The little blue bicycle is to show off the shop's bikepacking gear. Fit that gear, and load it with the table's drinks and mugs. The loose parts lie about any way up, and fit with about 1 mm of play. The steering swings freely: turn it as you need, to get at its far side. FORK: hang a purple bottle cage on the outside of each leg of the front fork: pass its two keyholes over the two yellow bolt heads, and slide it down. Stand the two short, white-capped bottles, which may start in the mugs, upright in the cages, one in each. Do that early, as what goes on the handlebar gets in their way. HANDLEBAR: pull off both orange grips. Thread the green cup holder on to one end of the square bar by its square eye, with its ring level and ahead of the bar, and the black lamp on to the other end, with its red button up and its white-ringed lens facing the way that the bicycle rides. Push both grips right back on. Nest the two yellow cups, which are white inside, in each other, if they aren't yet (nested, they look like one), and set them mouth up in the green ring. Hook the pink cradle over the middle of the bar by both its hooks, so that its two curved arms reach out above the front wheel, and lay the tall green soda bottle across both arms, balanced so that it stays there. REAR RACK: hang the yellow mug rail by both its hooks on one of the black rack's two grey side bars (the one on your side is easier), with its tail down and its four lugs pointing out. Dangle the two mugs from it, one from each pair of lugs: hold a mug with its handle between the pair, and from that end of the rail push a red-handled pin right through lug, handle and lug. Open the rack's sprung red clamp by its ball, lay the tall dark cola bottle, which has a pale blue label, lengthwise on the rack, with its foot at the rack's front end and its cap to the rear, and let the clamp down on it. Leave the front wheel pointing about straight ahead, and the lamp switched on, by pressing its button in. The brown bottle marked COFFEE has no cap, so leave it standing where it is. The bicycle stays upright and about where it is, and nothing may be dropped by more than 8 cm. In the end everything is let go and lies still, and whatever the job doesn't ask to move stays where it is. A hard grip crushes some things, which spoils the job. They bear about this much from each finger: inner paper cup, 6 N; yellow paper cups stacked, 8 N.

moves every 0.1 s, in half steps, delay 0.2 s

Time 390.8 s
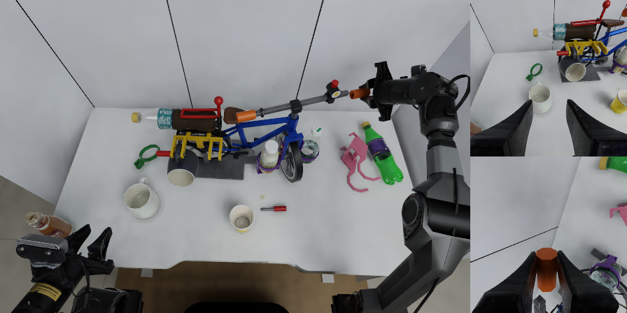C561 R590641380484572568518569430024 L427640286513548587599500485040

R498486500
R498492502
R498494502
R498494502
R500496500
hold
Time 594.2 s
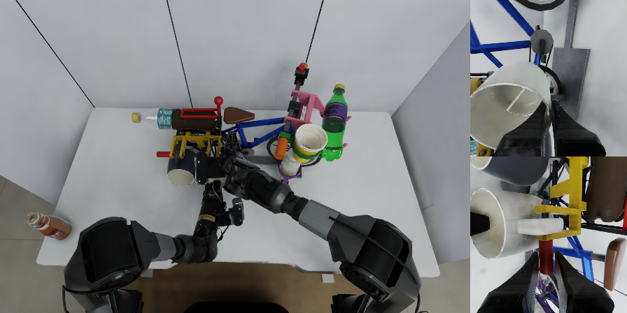C561 R493660342484574565502434575029 L486684331513536592506593463005

R509502503
R509502503
R513490492
R515480481499502496500
R518470471 L500506500
R518464463 L500512500
R516462459 L500516500
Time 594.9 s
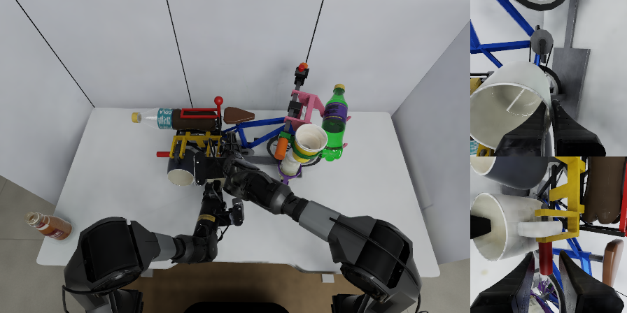C561 R494658341485574566502434575029 L486684331513536592506593463005

R516464459 L500520500
R514478472 L500518498
R511490482 L500516498
R508500489 L500514498496500503515
R507502491 L500514498496500503515
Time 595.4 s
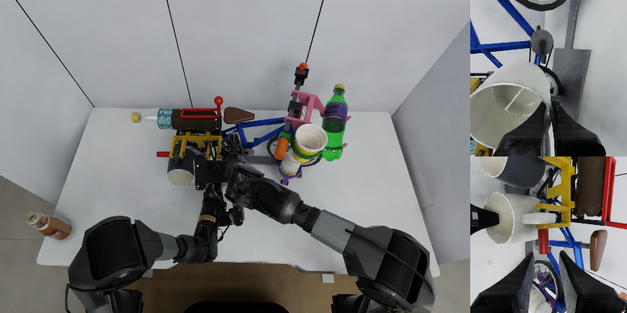C561 R495651336485573566503433574029 L486685331513535593507593464005

R507500491 L499516496494500503511
R507500491 L499526492490502502500
R505500493 L499526492490502504500
R503500495 L499524492490502502500
L495518481492500501500
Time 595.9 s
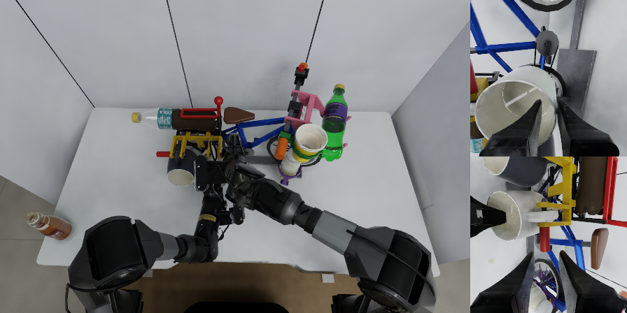C561 R496651335485574566502434575029 L486683332513532594507594467019

L493510467492500501500
L492502459
L490494459
L490492465
L490494477
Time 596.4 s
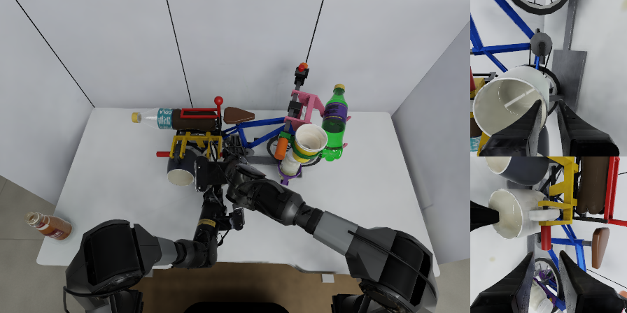C561 R496651334486574565502434575029 L486684327514536592506593463019

L491494481
L491492481
L491492481
L491492481
L491492481
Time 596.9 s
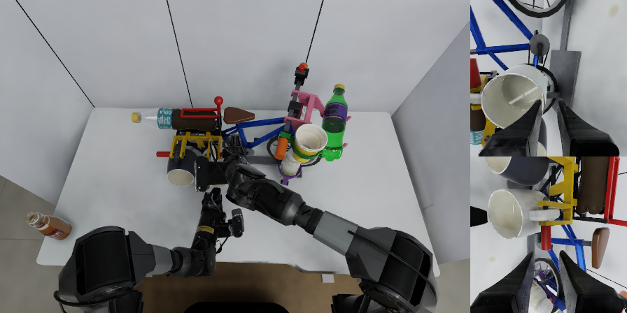C561 R496651334486574565502434575029 L486683323514536592507592462019

L492492485
L490494489
L491496495
L491496497
L491496497
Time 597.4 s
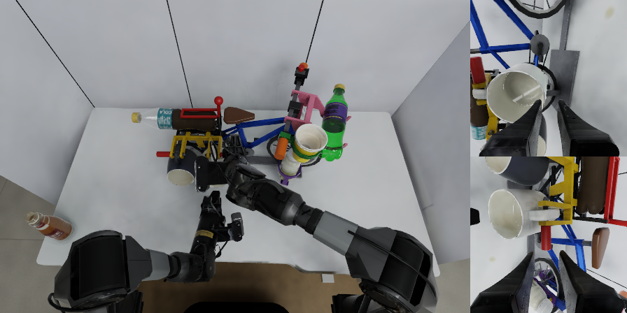C561 R496651334486574565502434575029 L486682320514536592507592462019

L493496497
L495498497
hold
hold
hold
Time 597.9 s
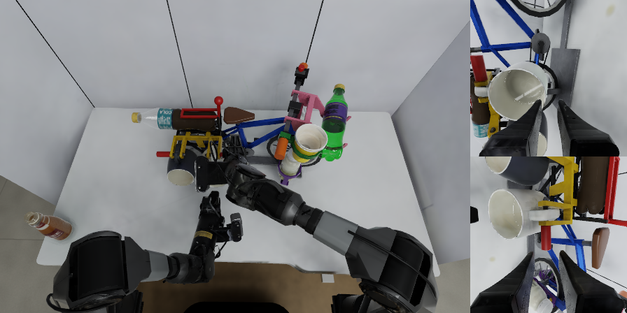C561 R496651334486574565502434575029 L485682320513536592506593463019

hold
R491494509500498500471 L496506499495500495500
R481488521502498502471 L493510497488498490500
R474478539505498503486 L485516496481498483500
R468478554505500503500 L483520495476496477500
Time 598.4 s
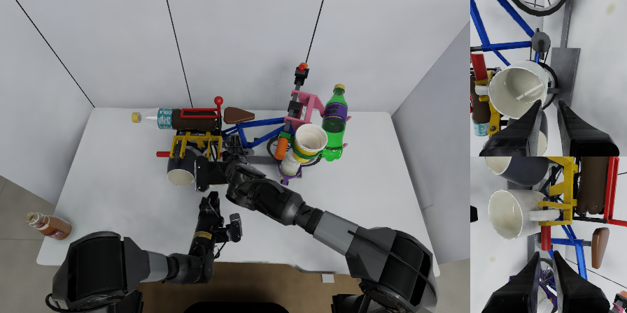C561 R495650335484574566502434575000 L484682320513536592508592462019

R471492563500502502500 L475518494474494474500
R476504569496504499500 L476514492475494471500
R483514561495504497500 L476510492478496473500
R486518555495502495500 L476506492480496473500
R489516546 L476502492482496475500
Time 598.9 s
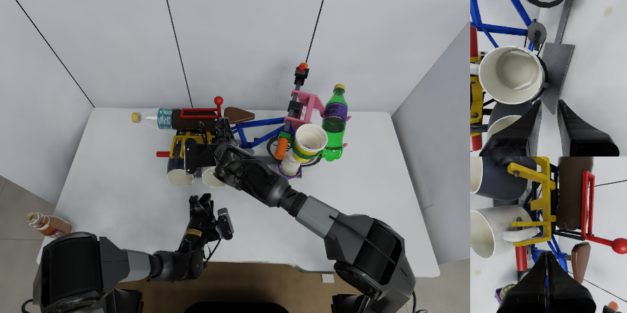C561 R488647346483573566503433574000 L478683318516547587525583451019

R490514542 L476500492484494474500
R495520533 L474498492483494472500
R496526527 L474494492483492470500
R497534521 L470488491485492466500
R495536519 L468484489486492464500
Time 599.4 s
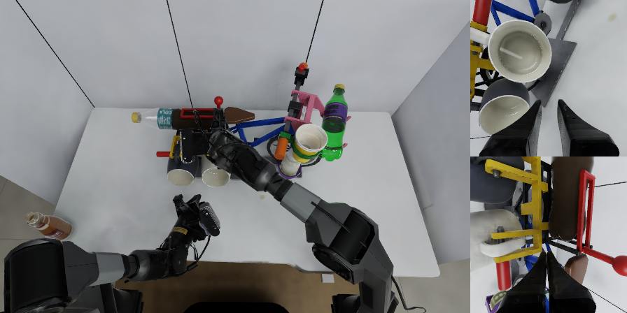C561 R487650352485575565501435576000 L472681317521551583542572445019

R496528515 L466478487488492459500
R500522512 L466474487488492459500
R500514512 L468468487491492457500
R502510514 L468464487493492455500
R502508514 L467456485495492454500
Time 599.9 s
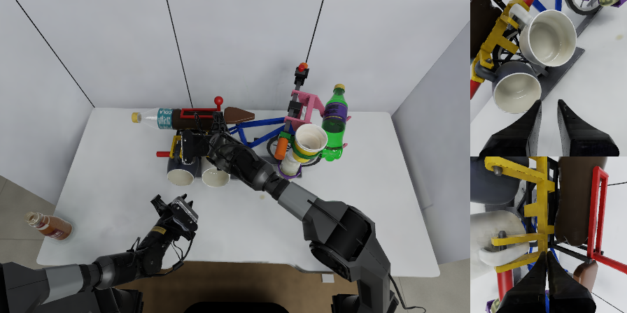C561 R486654353484575564501435576000 L463675315528549582564554446019

R502508514 L469452485497494454500
R502508510 L473448484499496458500
R499504506 L477446483502498459500
L481438481504500459500
L482434478504500459500
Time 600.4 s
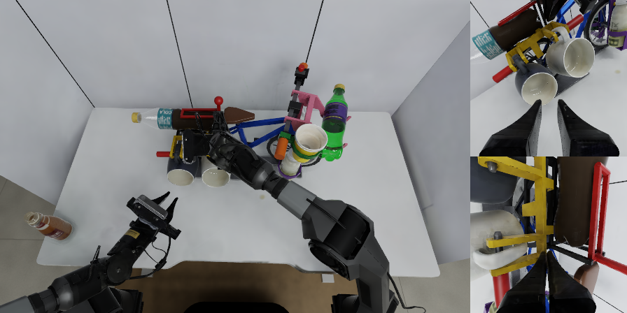C561 R486655354485575565502435576000 L455663313537537585582530451019

L486430474498502464500
L487428470493504467500
L494446477493504479500
L494458473485502484500
L487460470477500485500
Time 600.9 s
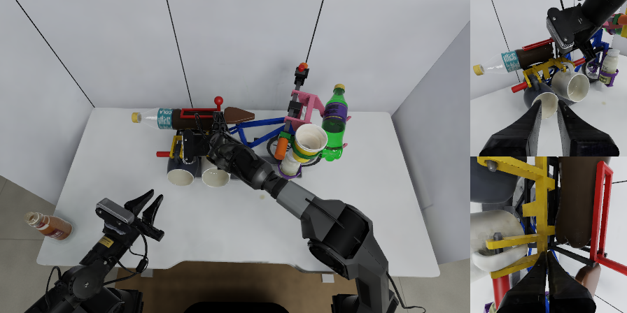C561 R486655354485575565502435576000 L451648308545523587588509453019

L475462459468492491500
L468470452463488496500
L453482447462480502500
L442488442466474505500
L448494452472478504500
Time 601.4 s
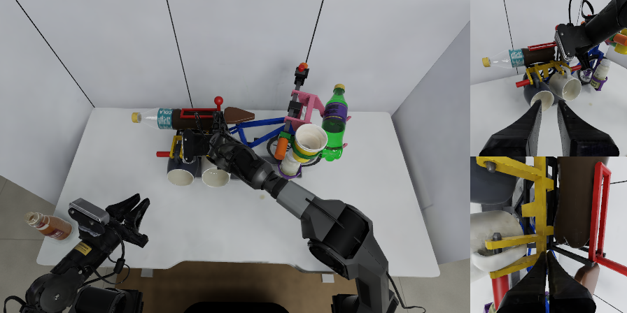C561 R486655354485575565502435576000 L445640301541535584591495458019

L445498458481476507500
L442498465489476508500
L448498466493478507500
L457498468495480505500
L470498478495486505500
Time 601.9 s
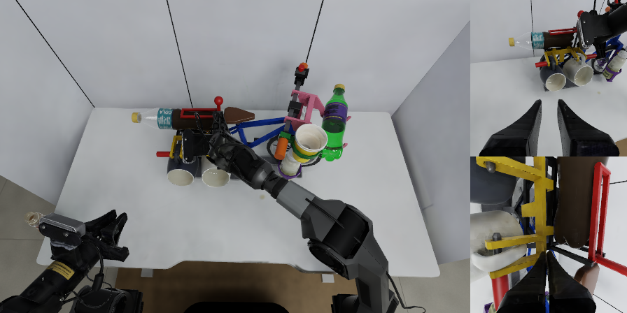C561 R486655354485575565502435576000 L435639292526545585596495474019

L477502483497490505500
L477504485497490507500
L475504486497490507500
L478506487497490507500
L478506487497490505500
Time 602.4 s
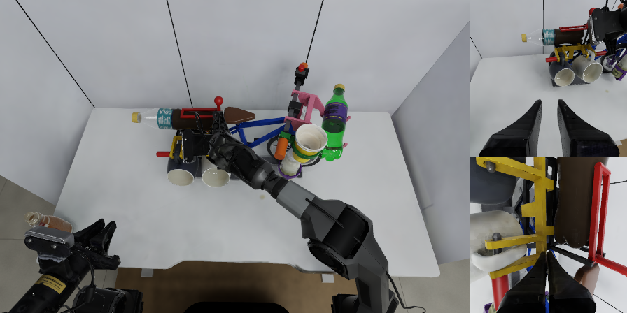C561 R486655354485575565502435576000 L431639288520546586598497479019

L480504487497490505500
L478506487497490505500
L482506491497492505500
L487504494496494503500
L491504497496496503500
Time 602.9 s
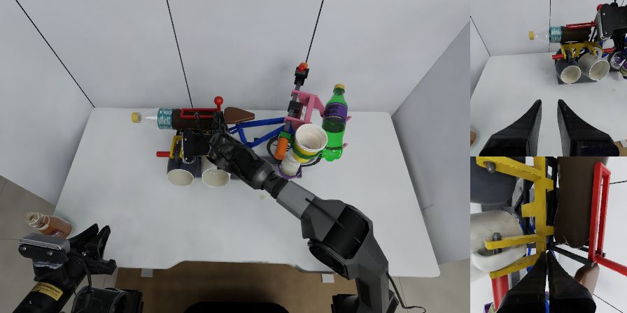C561 R486655354485575565502435576000 L428640286515546587599499483019

L493502497
L494502499
L496502499
L496500499
hold
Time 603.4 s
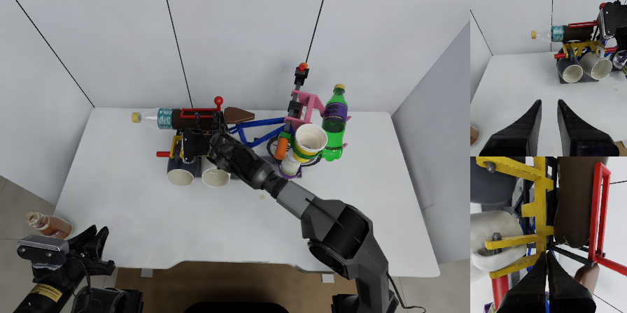C561 R486655354485575565502435576000 L427640286514547587599500484019

hold
hold
hold
hold
hold
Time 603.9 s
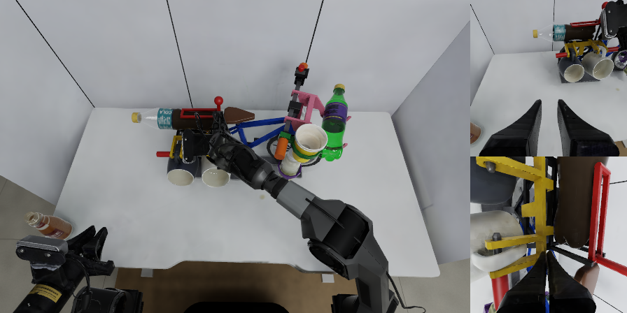C561 R486655354485575565502435576000 L427640286513547587599500485019

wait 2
R502504500
R502510502
R502514502
R503520504
R502522502
R502524502
R500520502
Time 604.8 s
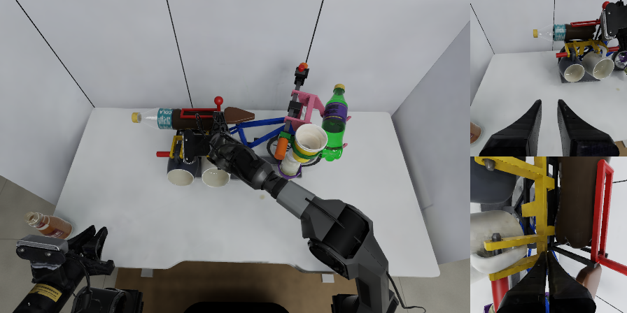C561 R486657355485574565502434575000 L427640286513548587599500485019

R502522502
R504526501
R504526499
R506528499
R506532501
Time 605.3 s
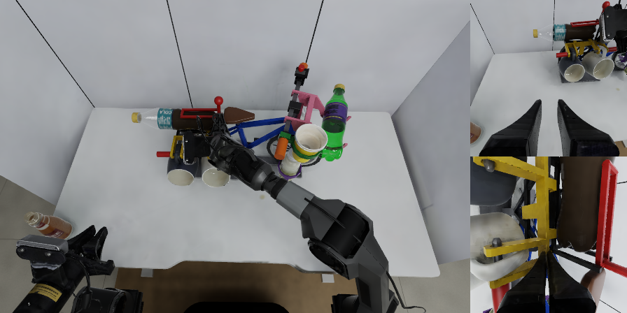C561 R486658355483573566502433575000 L427640286513548587599500485019

R506532499
R504522499
R504516499
R504516499
R504516499
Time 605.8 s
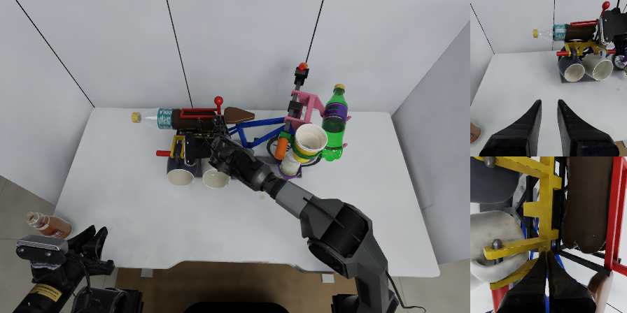C561 R486660355484574566503434575000 L427640286513548587599500485019

R504516497
R504516497
R504516499
R504514499
R504514499
R502514498
R501486492500500498500
R500456486500500500500
R508438474500498498500
R514418463502496498500
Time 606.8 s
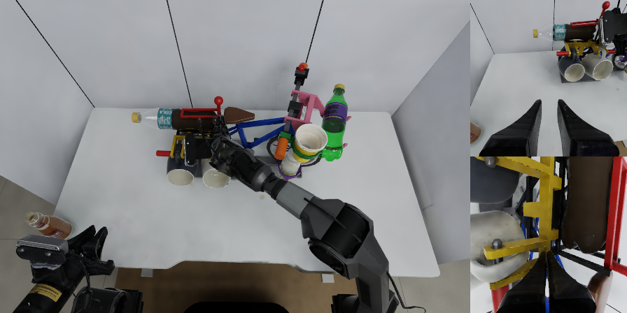C561 R486660355484573566502433575000 L427640286513548587599500485019

R538406445504490497500
R552400433506486497500
R560412430508484497500
R556424432508484497500
R551434437506486497500
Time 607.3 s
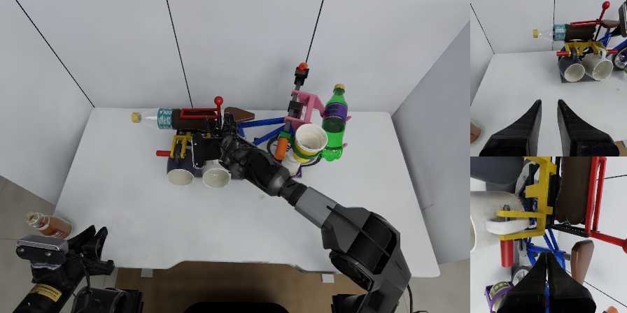C561 R496647347485574565495433574000 L427640286513548587599500485019

R545434440508486499500
R547432440508484501500
R540440447508486501500
R539440453510488500500
R540440455512488502500
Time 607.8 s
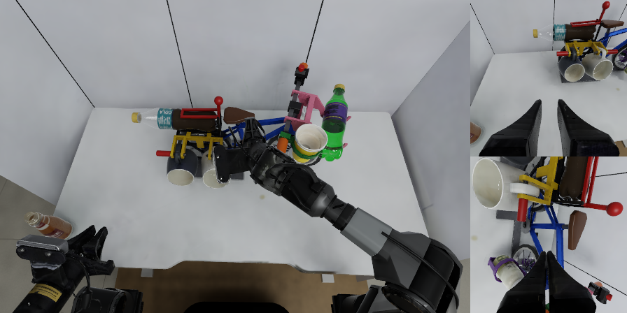C561 R508638336483573567487431571000 L427640286513548587599500485019

R537448464512490502500
R532456473512490502500
R517474489510492502500
R504490499509494503500
R499498506507496505500
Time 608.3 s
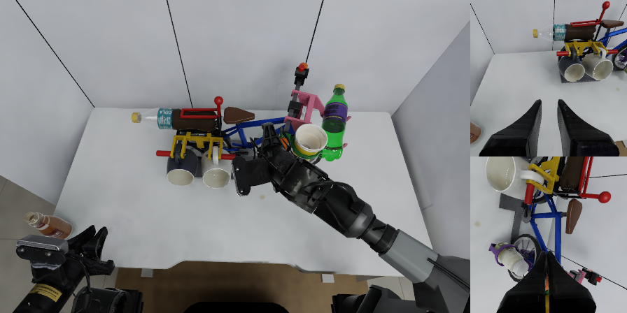C561 R515633330480570569482429567000 L427640286513548587599500485019

R497500509507498505500
R497492507507500505500
R495492507507500505500
R493496507505500505500
R493498509505498503500
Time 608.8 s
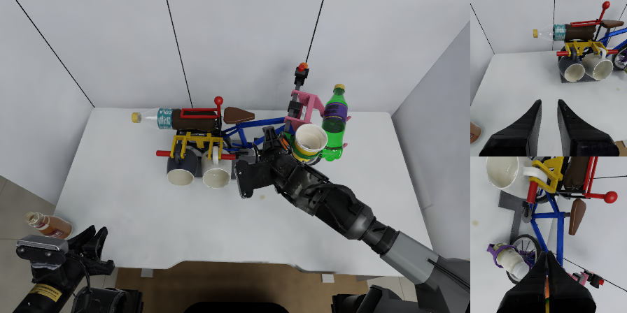C561 R515637331479569569481427566000 L427640286513548587599500485019

R495494507
R495496507
R493498505
R493500507
R493498507
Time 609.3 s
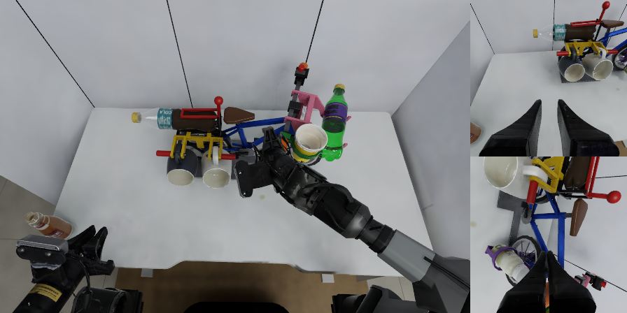C561 R515640332479568570481427566000 L427640286513548587599500485019

R495492505
R494488503
R494486501
R494486501
R496486501
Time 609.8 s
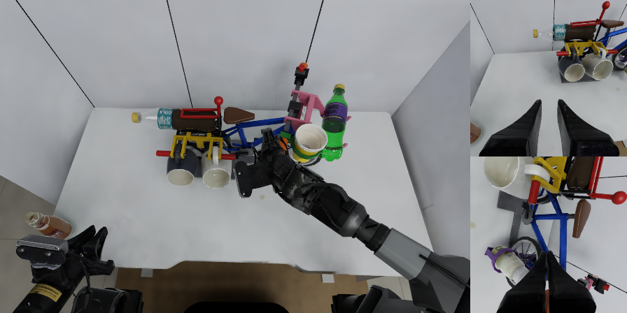C561 R515641333479568570481427566000 L427640286513548587599500485019

R496484501
R496486501
R496486501
R496488501
R496488501
R498490500
R500494500
hold
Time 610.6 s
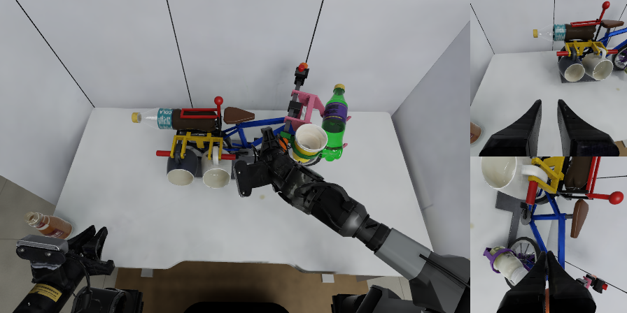C561 R514640333478568570482426565000 L427640286513548587599500485019

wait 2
R517498491
R532500483498502500500
R541504477498504500500
R545510479496508499500
R542514483496508499500
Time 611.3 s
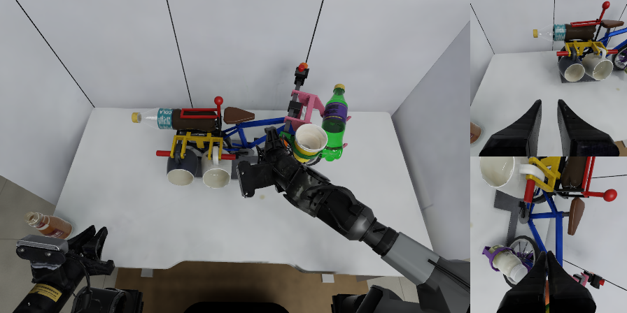C561 R517638331477566571483425564000 L427640286513548587599500485019

R538514486496508499500
R537516488495508497500
R535514490495508497500
R531514491495508497500
R529514491495508497500
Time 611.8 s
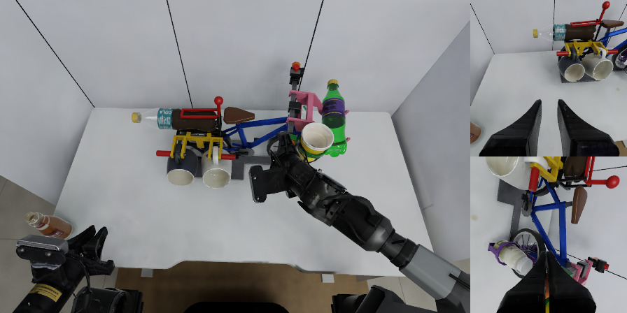C561 R523638329478566572485425564000 L427640286513548587599500485019

R511514494495508497500
R497512496495506497500
R498496490495504497500
R499478484495504497500
R505466479495502497500
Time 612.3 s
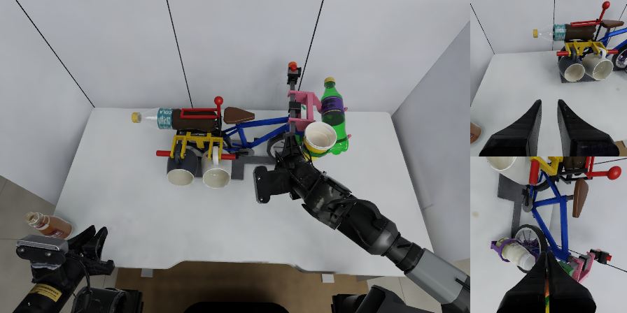C561 R524637328481566573487425565000 L427640286513548587599500485019

R508460474
R507474479
R504490485
R503504491
R501508492
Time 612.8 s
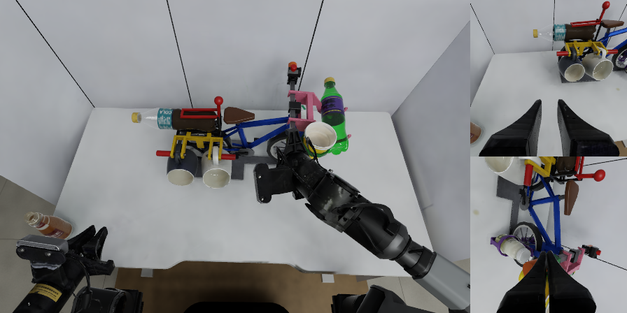C561 R525630325482566573487425565000 L427640286513548587599500485019

R501508494
R501508494
R501506494
R501504496
hold
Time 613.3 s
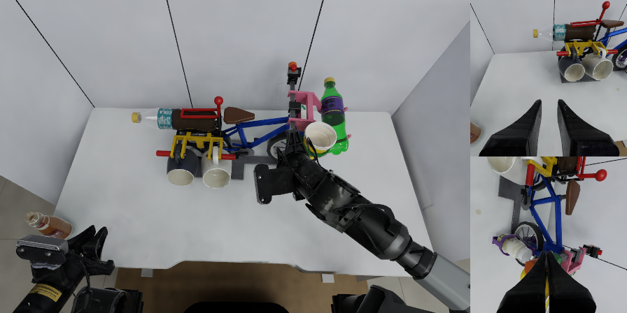C561 R525630325482567572487426566000 L427640286513548587599500485019

hold
hold
hold
R514488496503504506500 L500500500500500500540
R525474492504506510500 L498502502500500500540
R542466483505510517500 L498502502500500500526
